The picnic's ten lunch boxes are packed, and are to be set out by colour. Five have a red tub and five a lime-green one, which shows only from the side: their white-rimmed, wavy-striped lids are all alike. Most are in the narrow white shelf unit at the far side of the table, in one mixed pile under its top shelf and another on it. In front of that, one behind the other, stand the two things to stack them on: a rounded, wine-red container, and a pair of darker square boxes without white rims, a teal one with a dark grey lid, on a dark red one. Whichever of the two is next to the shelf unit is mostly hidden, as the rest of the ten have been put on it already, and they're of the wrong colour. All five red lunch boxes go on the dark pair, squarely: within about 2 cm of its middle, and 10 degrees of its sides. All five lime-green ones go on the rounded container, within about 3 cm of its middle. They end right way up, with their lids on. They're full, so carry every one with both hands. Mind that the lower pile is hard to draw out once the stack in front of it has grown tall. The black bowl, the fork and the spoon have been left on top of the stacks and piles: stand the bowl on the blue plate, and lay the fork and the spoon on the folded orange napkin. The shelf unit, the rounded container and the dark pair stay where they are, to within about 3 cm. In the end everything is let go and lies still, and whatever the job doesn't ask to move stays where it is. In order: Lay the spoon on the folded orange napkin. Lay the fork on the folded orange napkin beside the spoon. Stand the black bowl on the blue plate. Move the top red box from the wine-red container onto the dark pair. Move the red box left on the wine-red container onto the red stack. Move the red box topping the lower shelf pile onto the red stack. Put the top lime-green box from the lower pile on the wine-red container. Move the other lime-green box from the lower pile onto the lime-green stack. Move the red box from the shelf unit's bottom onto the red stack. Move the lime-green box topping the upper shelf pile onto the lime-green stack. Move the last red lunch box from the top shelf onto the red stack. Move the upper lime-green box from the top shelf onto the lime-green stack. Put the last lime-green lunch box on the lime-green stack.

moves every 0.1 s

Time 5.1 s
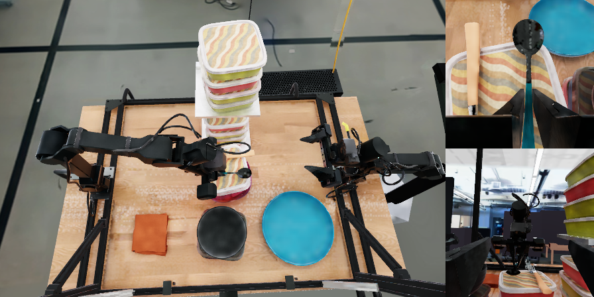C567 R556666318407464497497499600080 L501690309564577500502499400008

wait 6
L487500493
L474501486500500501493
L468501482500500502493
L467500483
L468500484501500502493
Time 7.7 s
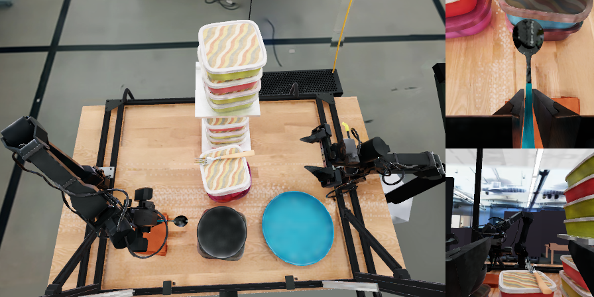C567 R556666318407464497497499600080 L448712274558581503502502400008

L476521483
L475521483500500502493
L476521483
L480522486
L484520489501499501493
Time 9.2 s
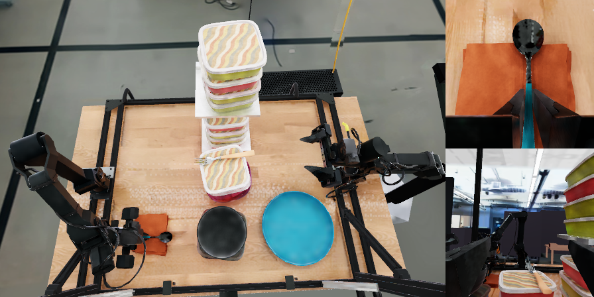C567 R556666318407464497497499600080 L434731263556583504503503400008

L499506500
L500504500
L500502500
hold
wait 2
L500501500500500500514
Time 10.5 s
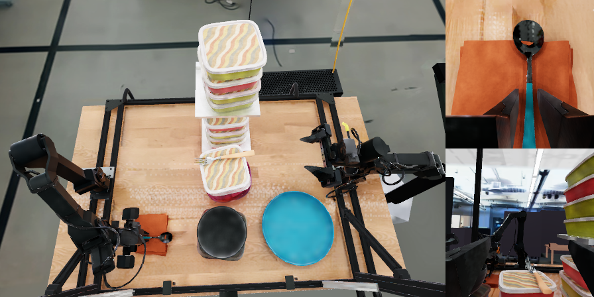C567 R556666318407464497497499600080 L434731263557582504503503400018

L500471500
L505465505
L510467510501500499500
L522468520502500498500
L530469529503499497500
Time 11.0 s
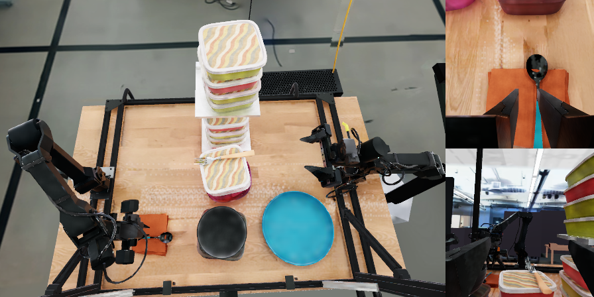C567 R556666318407464497497499600080 L439716269557582506504505400018

L530474530502499497505
L525479524502499498505
L523482522502499499500
L515487514
L515488515501500498500
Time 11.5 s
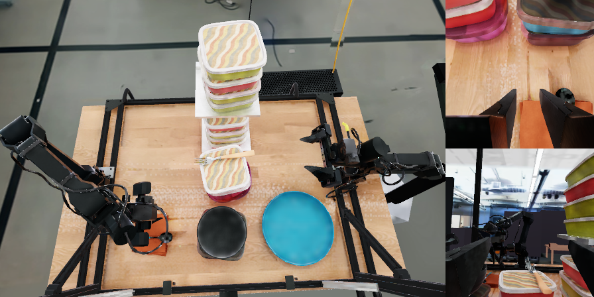C567 R556666318407464497497499600080 L450707280559580510506508400023

L519485519502499498500
L524481523502499498500
L516487514
L516488514501499498500
L520485518502499498500
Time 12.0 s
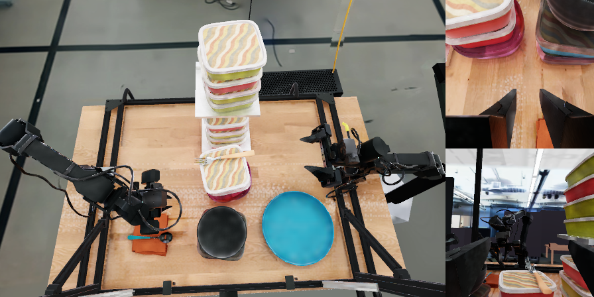C567 R556666318407464497497499600080 L459700289561578513508510401023

L524482523502499498500
L515487514
L516489514501500499506
L521487518502499498506
L526484523503499497500
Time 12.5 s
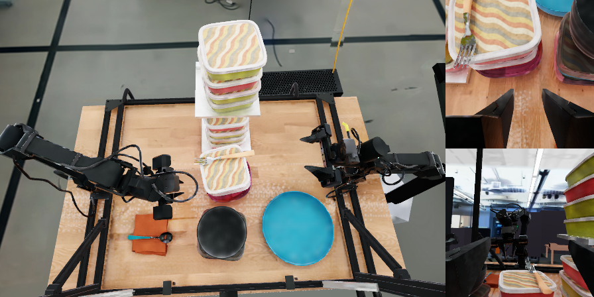C567 R556666318407464497497499600080 L469693299562576516510513401028

L516489514
L518492514501500499500
L525493517501499499500
L530491522502498498500
L519494513
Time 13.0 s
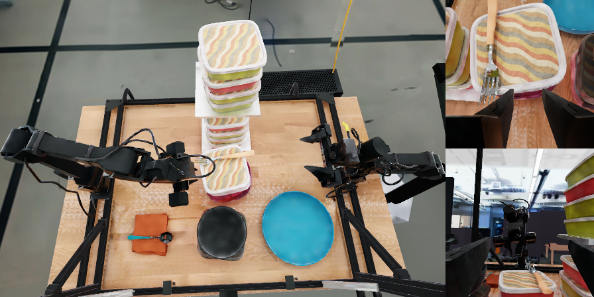C567 R556666318407464497497499600080 L480689308564575519512515402028

L520497513501500498500
L527499515501500498500
L533498520502499498500
L522498512
L521499512501500499500
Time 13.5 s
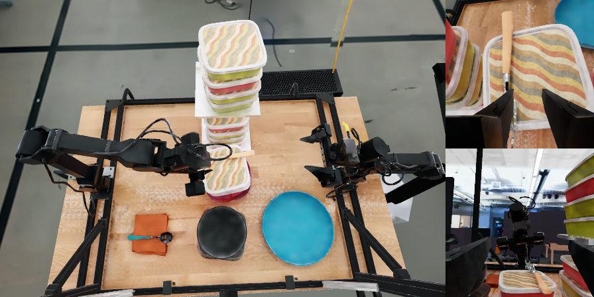C567 R556666318407464497497499600080 L491689316565573521513516402028

L525500513501500499500
L526500516502499498500
L522499513
L513499506
L510500505
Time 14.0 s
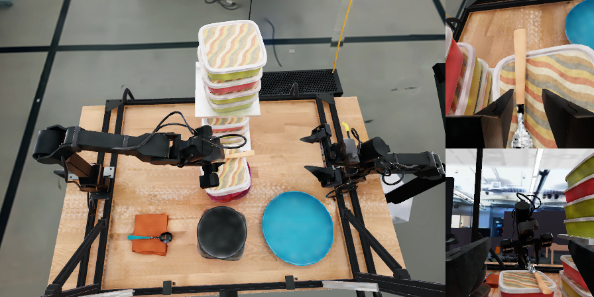C567 R556666318407464497497499600080 L501689322566571523515518403028

L510500505501500499500
L511500506
L509500505
L507499504
L506500503
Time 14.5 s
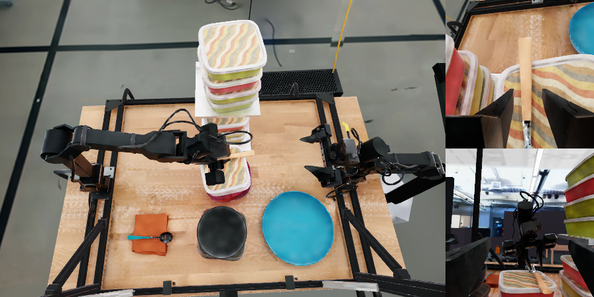C567 R556666318407464497497499600080 L505689324567571524515518403028

L505500502
L505499502
L505499503
L505500503501500499500
L503500502
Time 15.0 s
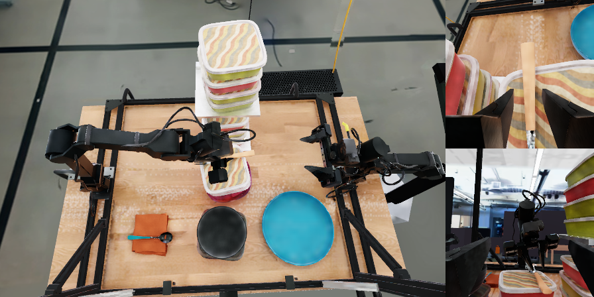C567 R556666318407464497497499600080 L507689326567570524515518403028

hold
hold
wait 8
L501507500
L503512501
L502516501
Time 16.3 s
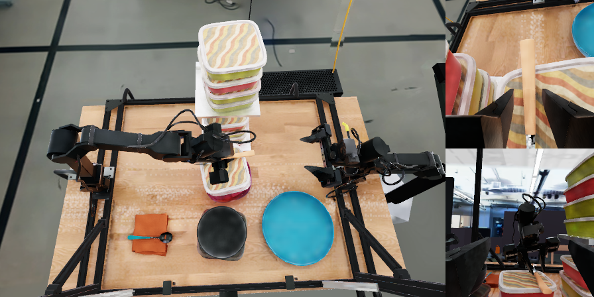C567 R556666318407464497497499600080 L507692326567570524515519403028

L500515500
L500508500500499499472
L500503500499500499472
L500500500499500500483
L500500501500500500487
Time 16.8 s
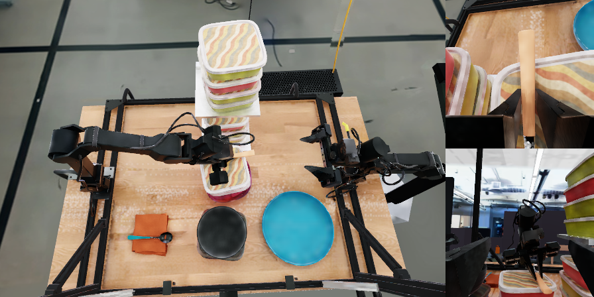C567 R556666318407464497497499600080 L507696326568570524515519403014

L500499500500500500487
L500500500500500500487
L500493500
L500487500
L501482500
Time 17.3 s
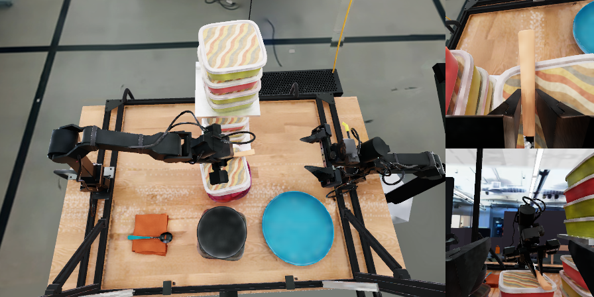C567 R556666318407464497497499600080 L507693326567570524515519403014

L501483500
L501489500
L500495500
hold
hold
L489499489
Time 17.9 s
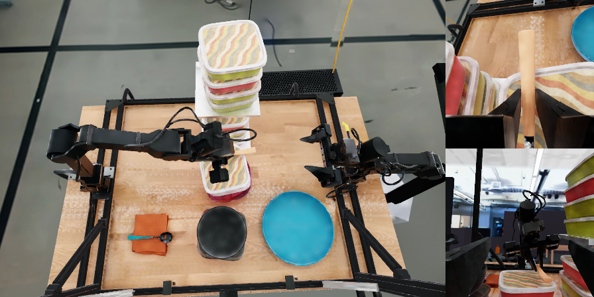C567 R556666318407464497497499600080 L507690326567570524515519403014

L479499480
L483500482500501501490
L483500483
L478499479
L474500472500501501490
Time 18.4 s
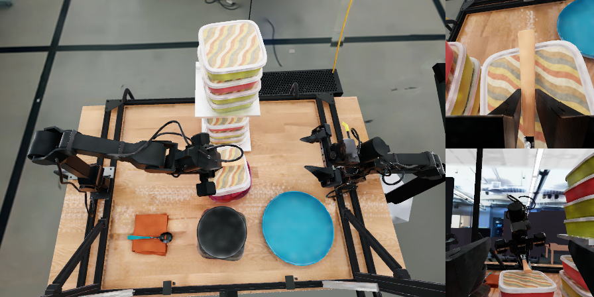C567 R556666318407464497497499600080 L497689314567570523513519403014

L483500484
L483500484
L478499479
L473500472500501501490
L483500483
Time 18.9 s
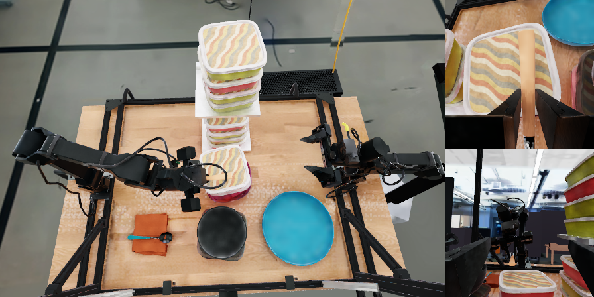C567 R556666318407464497497499600080 L488689304567571523512520403014

L483501485
L478502480500501501490
L472504474
L482502484
L483506486
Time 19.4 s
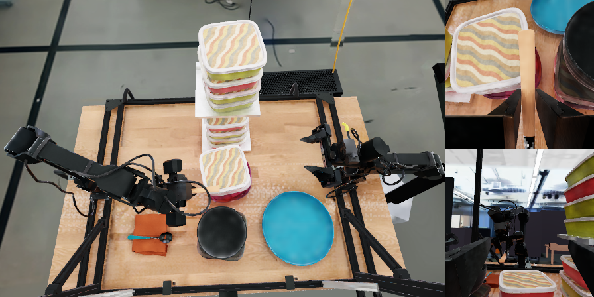C567 R556666318407464497497499600080 L478690294566572523511521403014

L478511484501501501490
L472515479
L482509488
L484513490500501501490
L480519489
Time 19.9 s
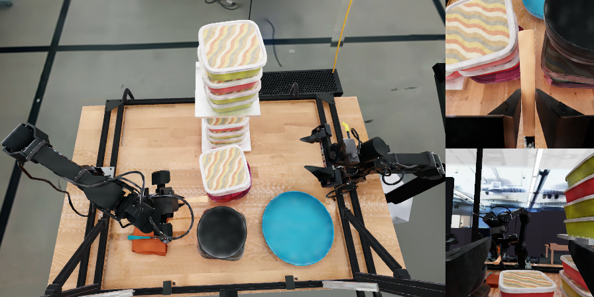C567 R556666318407464497497499600080 L467696287565572522509522403014

L475525486500502502490
L484515491
L485515493500501501490
L480520490
L475527488501501502490
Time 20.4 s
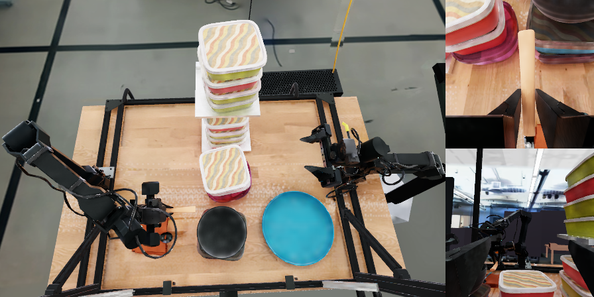C567 R556666318407464497497499600080 L457706281565573521506523403014

L485516492
L485517493500501502490
L481521490
L475527488500502502490
L485516492
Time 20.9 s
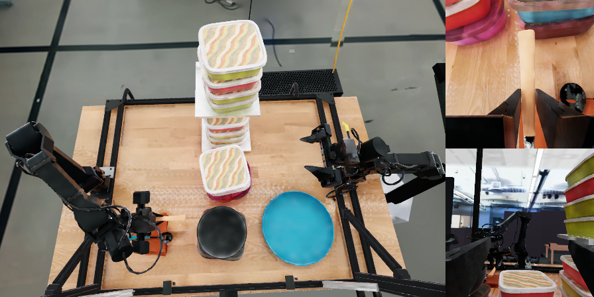C567 R556666318407464497497499600080 L448716277563575520504523403014

L487517494
L486520493500500501490
L485522493
L489517494500501501490
L492513496
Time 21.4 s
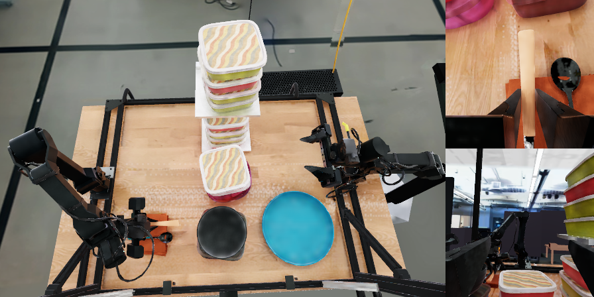C567 R556666318407464497497499600080 L442725273563576520502523403014

L496511498
L498510499
L499509500
L500508500
L499507500
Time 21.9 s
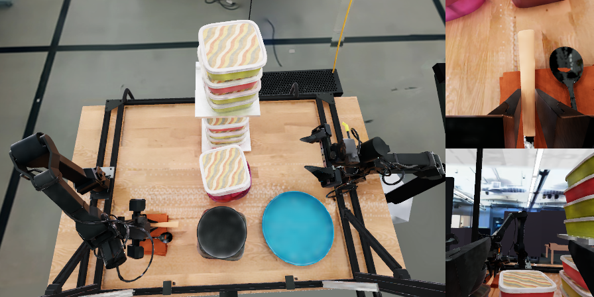C567 R556666318407464497497499600080 L441729273563576519502523403014

L499505500
L499505499
L500505499
L500505500
L499503500
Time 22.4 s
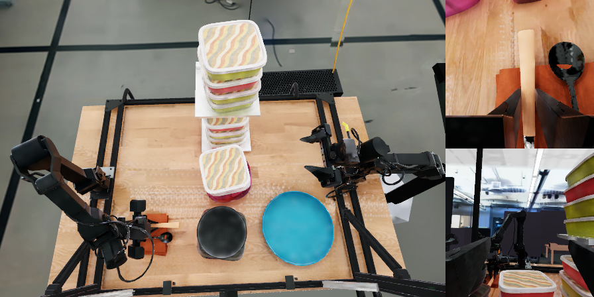C567 R556666318407464497497499600080 L441731273563575519502523403014

L499502500
hold
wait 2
R495502497500500497500 L500500500500500500514
R490504494500500493500 L500501500501500500511
R488505493500500492500 L500500500500500500509
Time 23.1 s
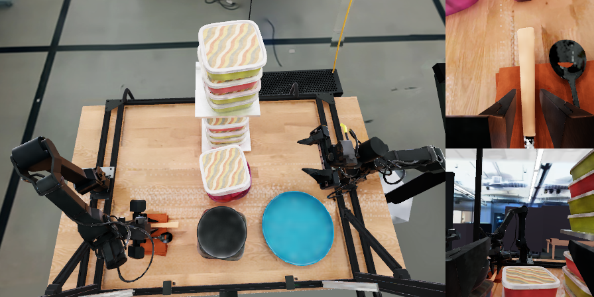C567 R555666316405468496496499600080 L441732273563575520502524403023

R488504494499500492500
R491503495499500494500
R491503495500500494492 L500495500
R489504494500500493492 L500489500
R488504493500500492495 L501486499
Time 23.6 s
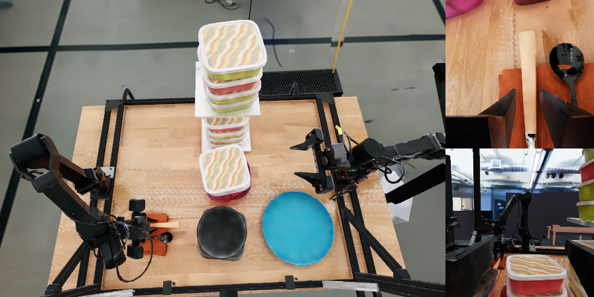C567 R550669313402481496496499600074 L441730273563575520502524403024

R488504493500501492500 L501486500
R489504494500500493500 L501487500
R489504494499500493500 L501488501
R488505493499500492500 L503489502
R487504492499500491500 L503489502500500499500
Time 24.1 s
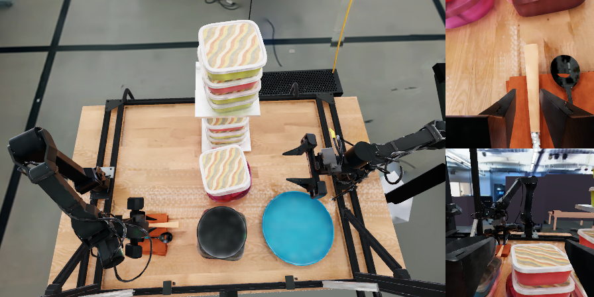C567 R544671309400494496496500600073 L441724274563575520502524403024

R488504494500500491500 L503489503
R490504494500500492500 L502490502499499499500
R491503495500500494492 L505491505499499498509
R490503495499500494492 L508492507499499497509
R490504495499500493495 L510493510498499496506
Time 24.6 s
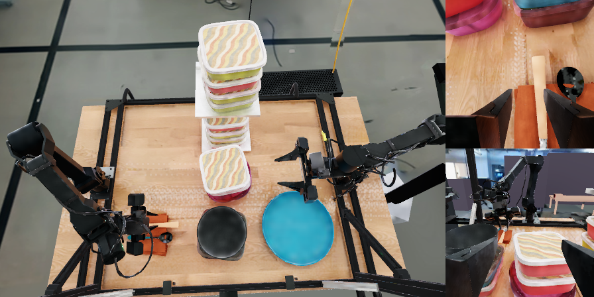C567 R538675306401511496496500600066 L444719276565574520504522403032

R491503494499500493500 L509494511498499496500
R491503494500500494500 L509493510498499497500
R491503495500500494500 L509493509499499497500
R491503495500500494495 L509494510499499497510
R492503495500500494495 L509496510499499496510
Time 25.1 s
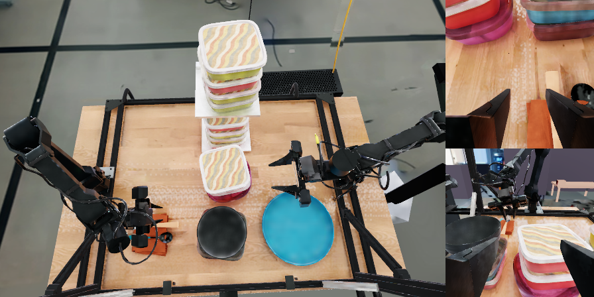C567 R534677303402522496496500600063 L448716282569570519507520402038

R492503495500500494500 L510496511498498496506
R492503495499500494500 L510496510498499497500
R492503495499500495500 L510495511498499497500
R492502496500500495500 L509495511498499496500
R492503495500500494500 L509496511499499496500
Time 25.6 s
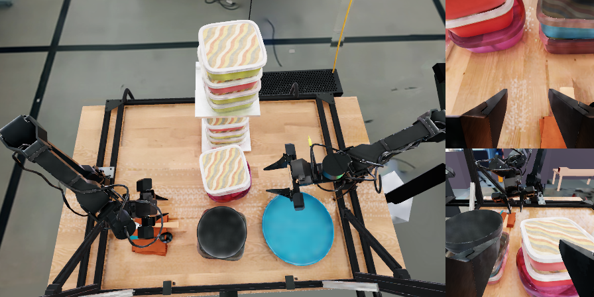C567 R530679301405531496497501600061 L453714287572566519511516402041

R495501496499500496500 L506497507
R495501497499500497500 L506497506499499498509
R494501496500500496500 L508496508498499497509
R493502495500500494500 L510496511498499496506
R492503495500500494500 L510496511499499497500
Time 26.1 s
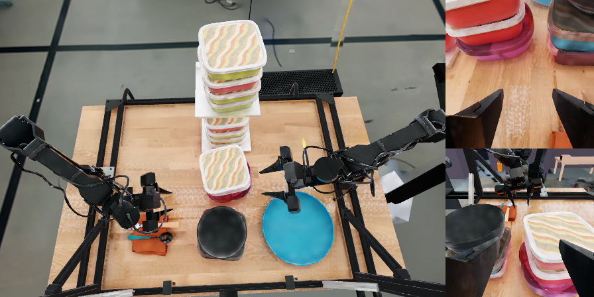C567 R528680299408539497497501600061 L456713292575563519513514402050

R492503495499499494500 L510495510498499497500
R492503496499500495500 L510495510498499496500
R492503495500500495500 L509496511498499496500
R495501497500500497500 L506497507
R495502497500500496492 L506497507499499498510
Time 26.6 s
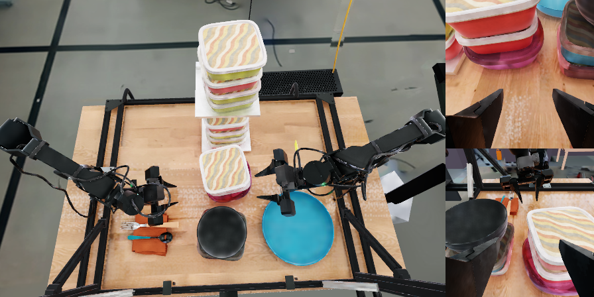C567 R524681297412547496497501600059 L460711297578560519516510402052

R494503496500500495492 L508497508499499497510
R492502495499500494495 L510496511499499497506
R492503495499500494500 L509496511499499497500
R493503495500500495500 L509495510498499496500
R492503496500500495500 L509496510498499496500
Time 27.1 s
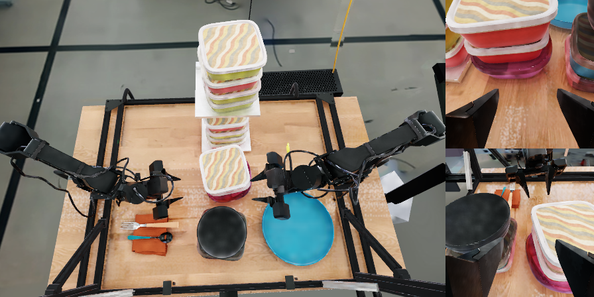C567 R521683295417555496497502600053 L464709302581556519518507402059

R492502495500500494500 L510496511498499497500
R495501496500500496500 L506498507
R494503496499500496495 L506497507499499498506
R490504494499500493495 L508496508499499497506
R488504493499499491500 L510495511499499496500
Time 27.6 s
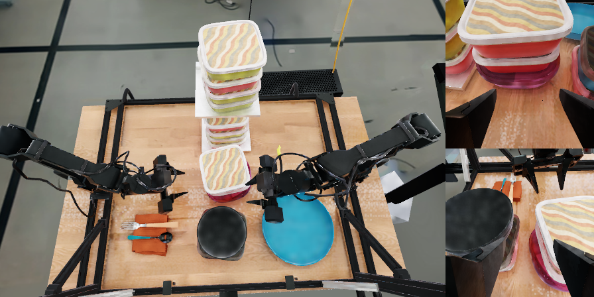C567 R517685292423564496497503600049 L468707306583552519520503402064

R488504493500500491500 L510496511499499496500
R490505493500500493500 L509496509499499497500
R490503494499500494500 L504498505
R490503494499500493500
R490504494500500493500
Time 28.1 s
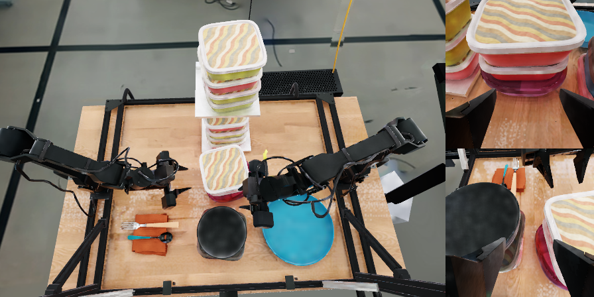C567 R513687289431572496498503600049 L470707310584550520522502402065

R492504494500500494500
R493503495500500495500
R493502495499500495500
R494502496499500495500
R496501497
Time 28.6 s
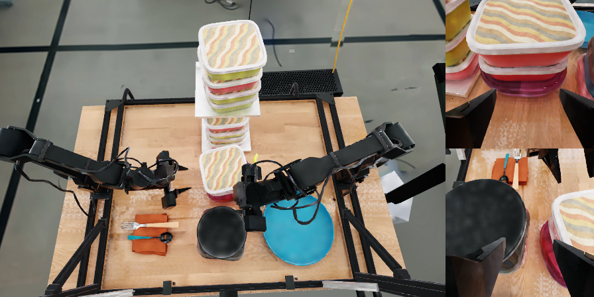C567 R509688287439579496498504600049 L470706310584550520522502402065

R497501498500500498492
R496501498500500498492
R495500497500500497495
R496501497
R496502497500500497500
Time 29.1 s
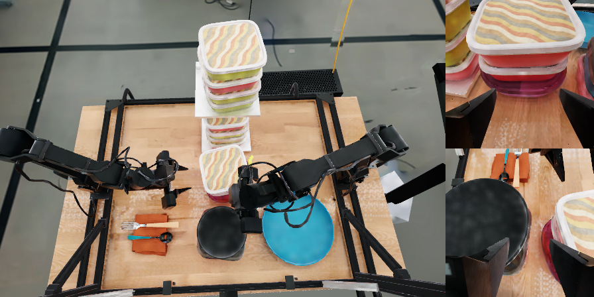C567 R507689285442582496498503600041 L470706309584550520522502402065

R496502498
R496501498500499497500
R496501498
R496501497500500497500
R496501497
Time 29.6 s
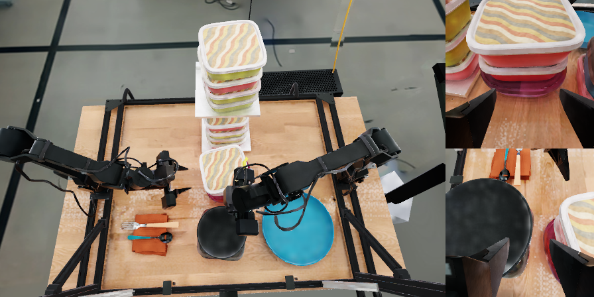C567 R505690284446584496498503600041 L470706309584550520522502402065

R496501498499500498500
R497501497499500498500
R497501498500500497500
R497501498
hold
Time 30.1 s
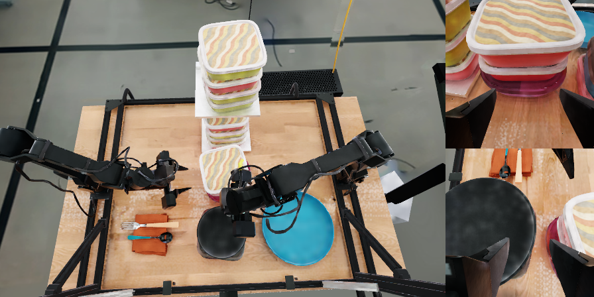C567 R504691283449586496499504600041 L470706309584550520522502402065

hold
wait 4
R495502501
R490505502
R487507504
R493504502
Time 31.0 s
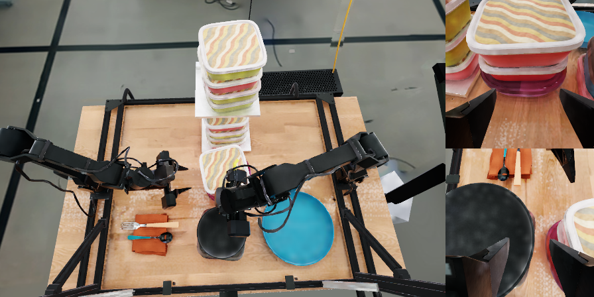C567 R501692284449586496499504600041 L470706309584550520522502402065

R496507501
R496510500
R495513500
R497509500
R497508500
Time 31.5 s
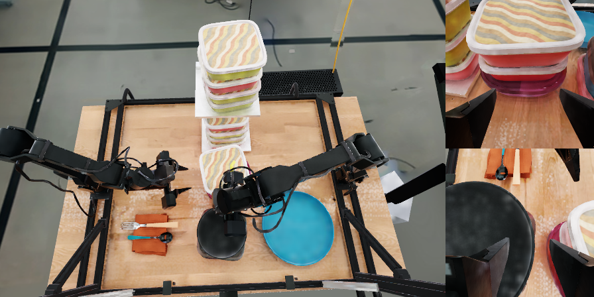C567 R498697284449586496499504600041 L470706309584550520522502402065

R497508500
R497509500
R498508500
R498507500
R499504500500500500460
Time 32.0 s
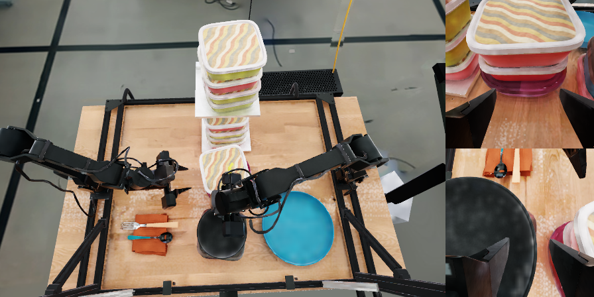C567 R497700284449586496499504600035 L470706309584550520522502402065

R500502500500500500460
R500501500500500500473
R500500500500500500493
hold
hold
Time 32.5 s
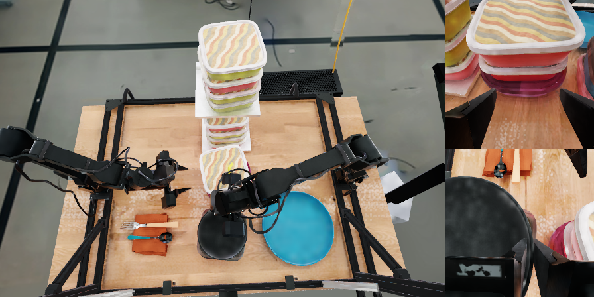C567 R497701284449586496499504600006 L470706309584550520522502402065

hold
R500494500
R500488500
R500483500
R500484500
R500491500
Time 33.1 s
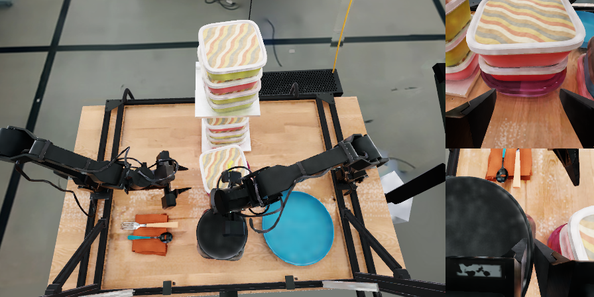C567 R497695284449586496499504600006 L470706309584550520522502402065

R499496500
hold
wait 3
R506499500
R513500501
R516500501
